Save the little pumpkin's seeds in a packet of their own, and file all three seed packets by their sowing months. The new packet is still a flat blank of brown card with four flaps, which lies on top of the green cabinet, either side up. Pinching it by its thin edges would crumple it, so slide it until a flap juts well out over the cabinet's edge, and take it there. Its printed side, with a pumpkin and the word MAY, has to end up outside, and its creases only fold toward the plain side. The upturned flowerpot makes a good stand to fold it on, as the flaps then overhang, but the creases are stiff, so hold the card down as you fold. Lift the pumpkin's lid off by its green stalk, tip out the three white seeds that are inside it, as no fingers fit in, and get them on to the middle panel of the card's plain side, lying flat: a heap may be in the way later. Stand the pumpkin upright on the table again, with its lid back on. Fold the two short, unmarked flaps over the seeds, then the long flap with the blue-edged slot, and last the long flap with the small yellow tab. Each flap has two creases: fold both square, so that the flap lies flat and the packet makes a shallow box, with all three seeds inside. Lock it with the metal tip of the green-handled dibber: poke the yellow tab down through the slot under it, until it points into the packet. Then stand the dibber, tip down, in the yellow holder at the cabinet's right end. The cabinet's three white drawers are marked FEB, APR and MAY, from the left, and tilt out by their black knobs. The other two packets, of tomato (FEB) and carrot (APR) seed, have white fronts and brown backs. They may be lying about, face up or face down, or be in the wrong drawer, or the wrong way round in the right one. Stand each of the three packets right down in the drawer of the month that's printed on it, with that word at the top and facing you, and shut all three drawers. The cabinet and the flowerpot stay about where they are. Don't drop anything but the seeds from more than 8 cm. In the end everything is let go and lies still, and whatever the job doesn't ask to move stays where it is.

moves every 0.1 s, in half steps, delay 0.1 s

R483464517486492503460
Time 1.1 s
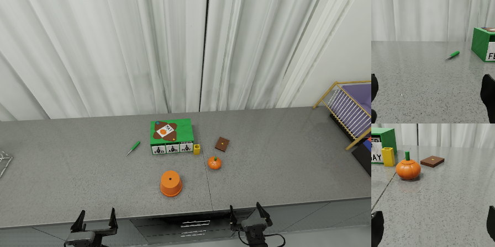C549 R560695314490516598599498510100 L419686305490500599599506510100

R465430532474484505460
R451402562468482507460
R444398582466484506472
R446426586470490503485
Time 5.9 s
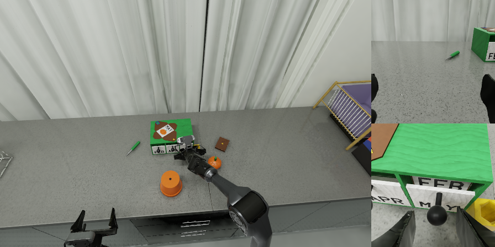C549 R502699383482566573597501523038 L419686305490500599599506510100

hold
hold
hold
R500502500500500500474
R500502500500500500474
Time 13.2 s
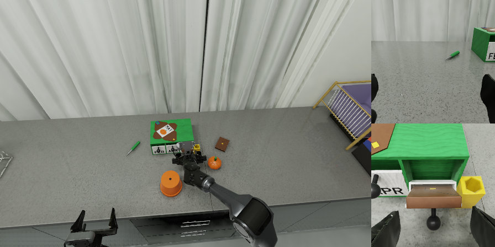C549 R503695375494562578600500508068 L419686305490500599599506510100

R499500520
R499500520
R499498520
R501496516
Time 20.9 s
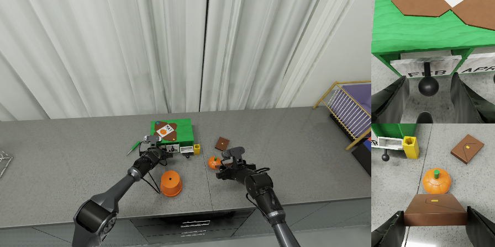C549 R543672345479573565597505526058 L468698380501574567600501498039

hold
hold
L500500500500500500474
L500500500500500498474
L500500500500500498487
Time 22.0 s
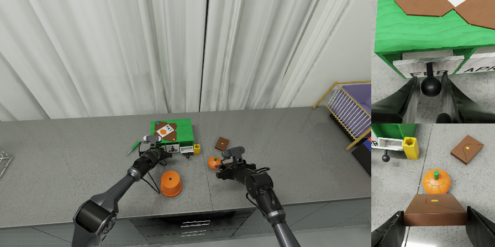C549 R543672345479573565597505526058 L467698380501574567600501498019

R500500500500502500504 L503510478
R500500500500500500490 L503512480
R500500500500500500493 L501512480
R498500500500500500493 L501514480
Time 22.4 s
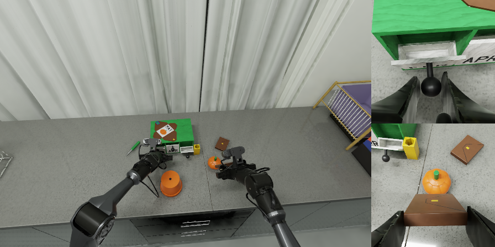C549 R543672345479573565597505526058 L468700377501574567600501497019

R500500500500500500493 L503516480
L501516482
L501516484
L501516486
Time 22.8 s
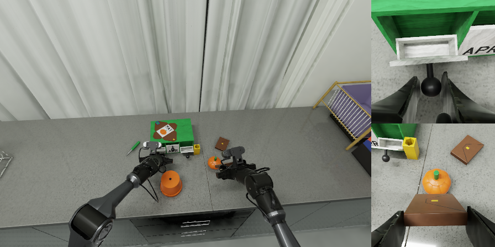C549 R543672345479573565597505526058 L468701374501574568600501497019

L501516486
L501518486
L501518486
L501516488
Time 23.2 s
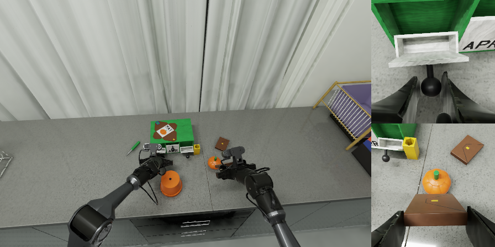C549 R543672345479573565597505526058 L468703373502573568600500497019

L500512490
L500510492
L500510492
L500510492
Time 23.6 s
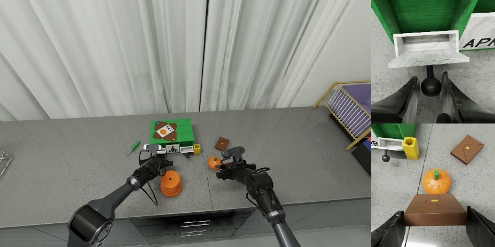C549 R543672345479573565597505526058 L468703373502573568600500497019

L500510492
L500510492
L500508494
L498506496
L498504496
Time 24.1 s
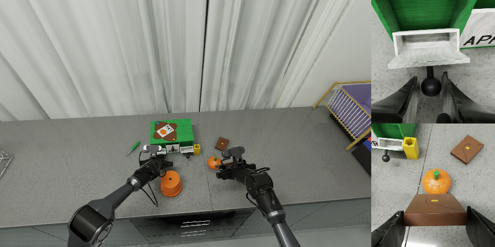C549 R543672345479573565597505526058 L468704372501573568600500498019

L498504496
hold
hold
hold
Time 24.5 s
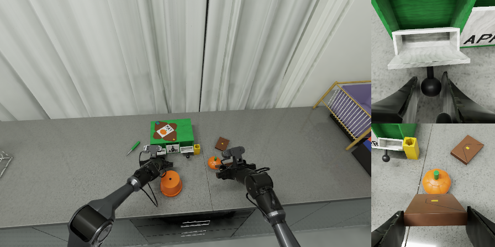C549 R543672345479573565597505526058 L468704372501573568600500498019

L498500500500500500527
L498500500500500500527
L498500502500500502516
L498500504
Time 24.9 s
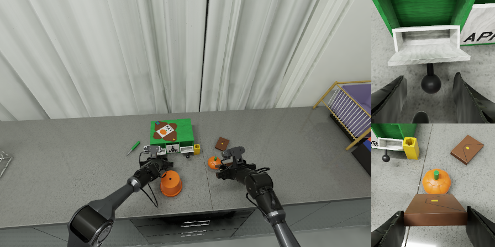C549 R543672345479573565597505526058 L468705371501574567600500498044

L500498504
L500498506
L500498504
R472502509502502502490 L500498504
R443502517502502506490 L500498504
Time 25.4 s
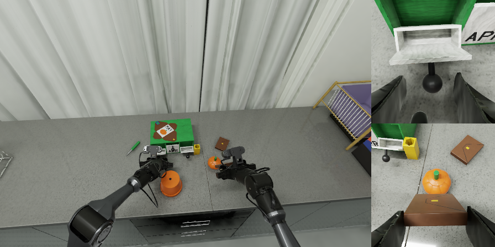C549 R543672345479573565597505526058 L468705371500574567600501499045

R431502521502502506490 L500498504
R429500523504502506490
R425500525506502504490
R421498526506502504490
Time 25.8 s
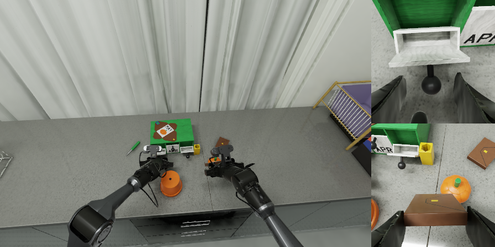C549 R531674348476572565596509525058 L468704371501574568600501499045

R449496520506502502490
R451494520506502502490 L499488488
R441492521508500502490 L499476474
R427490525508500504490 L496464462
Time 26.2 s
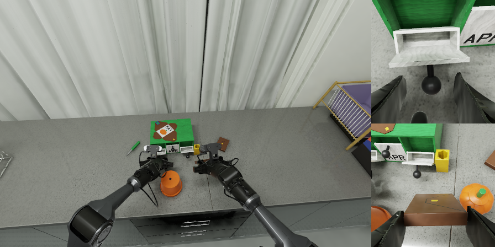C549 R520675352475571566597512523058 L468703371501573568600501498045

R449490518508500502490 L498472466
R449488518508500502490 L482472461498502498500
R443486519510500502490 L464470454
R429484525510500504504 L452464450500504498500
